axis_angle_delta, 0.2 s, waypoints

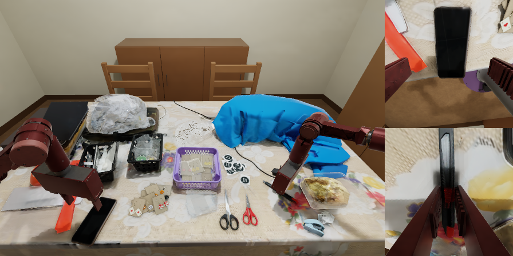R 525 -353 16, -1 0 -100, 69 -72 0, 14. L 419 343 108, 0 1 -100, -20 -98 0, 92. Base. Camera 96 0 651, 80 -1 -60, -1 -100 0

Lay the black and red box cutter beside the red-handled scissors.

right position: 0.0 -0.1 0.1; rotation: -0.07 -0.07 1.00 0.6; gripper: 0.8
left position: 0.1 -0.1 0.0; rotation: -0.39 -0.92 -0.04 0.4
base: 0.0 0.0 0.0
